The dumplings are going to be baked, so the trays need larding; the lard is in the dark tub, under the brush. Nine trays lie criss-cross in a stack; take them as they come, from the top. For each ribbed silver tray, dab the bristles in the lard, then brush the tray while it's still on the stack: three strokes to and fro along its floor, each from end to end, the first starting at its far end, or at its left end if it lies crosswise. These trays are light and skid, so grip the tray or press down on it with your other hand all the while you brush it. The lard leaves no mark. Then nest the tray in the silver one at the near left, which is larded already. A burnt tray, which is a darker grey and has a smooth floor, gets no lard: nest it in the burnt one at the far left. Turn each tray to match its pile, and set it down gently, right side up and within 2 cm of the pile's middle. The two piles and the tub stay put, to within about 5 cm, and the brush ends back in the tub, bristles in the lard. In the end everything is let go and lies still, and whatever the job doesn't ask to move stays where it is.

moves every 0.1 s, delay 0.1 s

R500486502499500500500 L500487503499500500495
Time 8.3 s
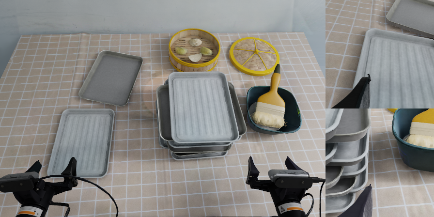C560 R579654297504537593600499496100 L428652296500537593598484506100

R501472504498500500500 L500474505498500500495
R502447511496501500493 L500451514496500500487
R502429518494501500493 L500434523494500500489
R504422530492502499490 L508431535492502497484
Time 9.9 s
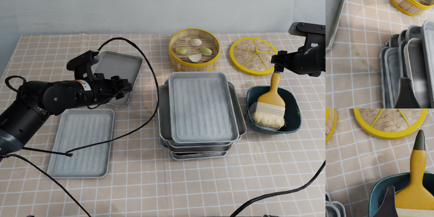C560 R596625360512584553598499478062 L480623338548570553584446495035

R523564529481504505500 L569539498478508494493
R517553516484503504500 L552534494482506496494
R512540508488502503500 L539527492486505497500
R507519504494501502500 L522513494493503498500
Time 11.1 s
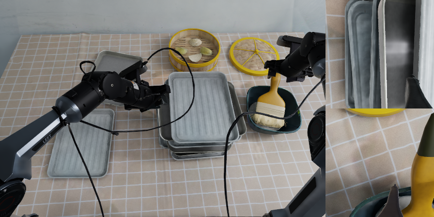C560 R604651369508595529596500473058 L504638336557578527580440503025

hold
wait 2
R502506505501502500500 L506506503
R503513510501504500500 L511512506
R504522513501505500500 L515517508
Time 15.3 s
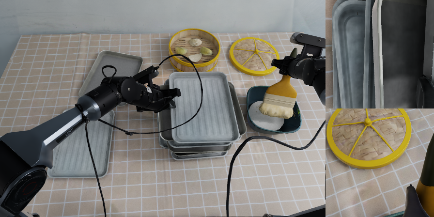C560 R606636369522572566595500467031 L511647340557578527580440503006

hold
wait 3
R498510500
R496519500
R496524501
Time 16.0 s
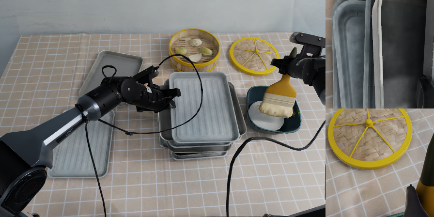C560 R606636369522571567595501468031 L511647339557578527580440503006

R498527500
R500526501
R500525500
R500519500
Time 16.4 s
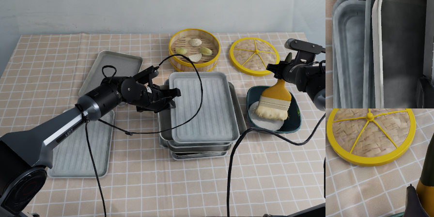C560 R605642369522571567594501467031 L511647339557578527580440503006

R500513500
R500510500
R500509500
R500509499
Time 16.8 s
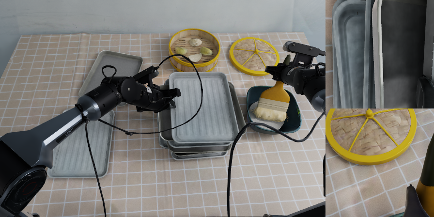C560 R605644369522571567594501467031 L511647339557578526580440503006

R500509499
R500509499
R500508499
R500507499
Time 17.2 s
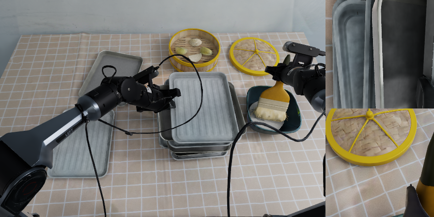C560 R605644370523570568594501467031 L511647339557578526580440503006

R500507498
R500506498
R500506498
R500505498
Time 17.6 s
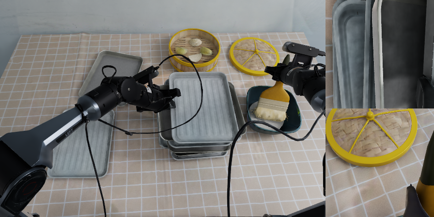C560 R605644370523570568595501467031 L511647339557578526580440503006

R500505497
R500505497
R500504498
R500504498
R500504498
R500503498
R500502498
R500501498
R500500500
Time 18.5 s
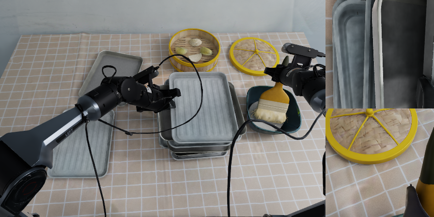C560 R605646369522571567595501467031 L511647339557578526580440503006

R500498501
R500496502
R500496501
R500483501
R500470502503500499490
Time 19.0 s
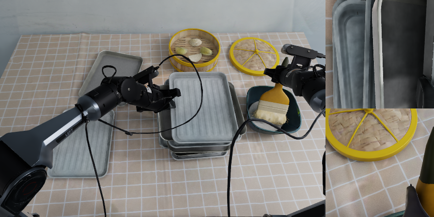C560 R605647369523572566594500467031 L511647339557578526580440503006

R500447502505500498490
R499422505510500498490
R499418506512499498490
R499427505512499498490
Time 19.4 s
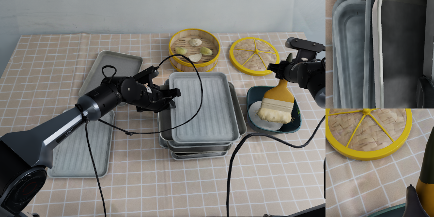C560 R605638368524573564594499466031 L511647339557578526580440503006

R499450504509499498490
R499466504507499499490
R499473504507499499490
R499474505507499499490
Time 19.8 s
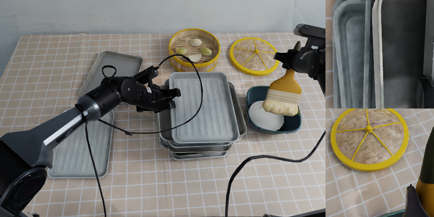C560 R605629368524571566594499467031 L511647339557578526580440503006

R499474505508500499490
R500474505508500499490
R499478504507500499490
R500484503505499499490
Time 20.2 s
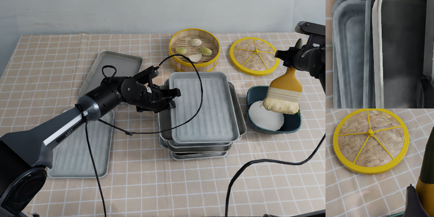C560 R605626369524570568594500467031 L511647339557578526580440503006

R500491503503500499490
R500496502
hold
hold
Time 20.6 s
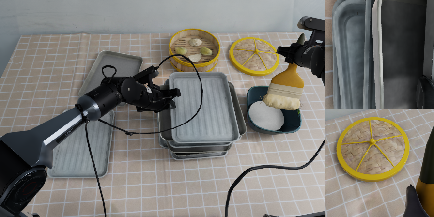C560 R605622369524567570594501467031 L511647339557578526580440503006

hold
hold
hold
R500487500
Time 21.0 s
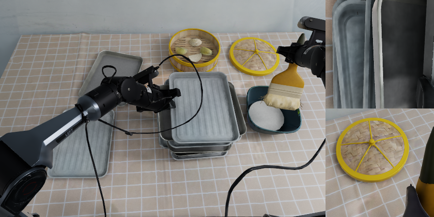C560 R605622369524567570594500467031 L511647339557578526580440503006

R500474499
R493460501500499501490
R484455501
R461469509497495502490
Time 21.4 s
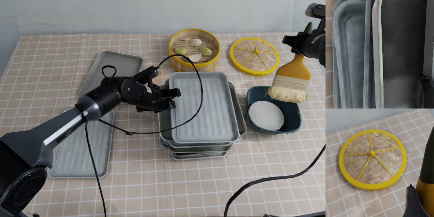C560 R604611371525564572594500467031 L511647339557578526580440503006

R442488516495491502490
R430505522493489501490
R426513524492488501490
R426513524493488500490
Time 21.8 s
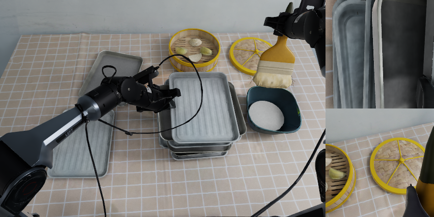C560 R584602377516565574598501478031 L511647339557578526580440503006

R426512523494487500490
R426511522495488500490
R427511521495488500490
R433512518495490500490
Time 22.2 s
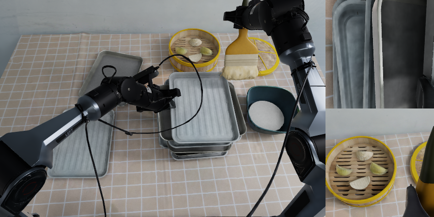C560 R558604386504568574600501494031 L511647339557578526580440503006

R441514515496492500490
R452522512496495499490
R459529511496498499490
R475533508496500499490
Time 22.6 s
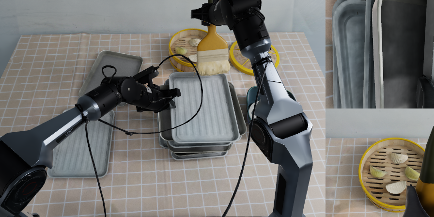C560 R537607392496568573600502503031 L511647339557578526580440503006

R488532505495501499490
R498522502497501499490
R502511501
R503506500
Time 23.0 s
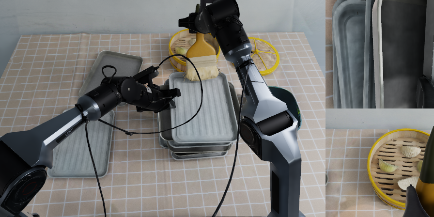C560 R532616393497571571600501504031 L511647339557578526580440503006

R504501500
R504501499
R504501499
R503502499
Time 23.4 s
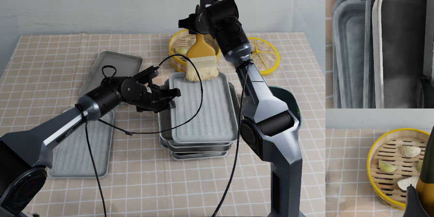C560 R532616393497571571600501503031 L511647339557578526580440503006

R502502499
R501502500
hold
hold
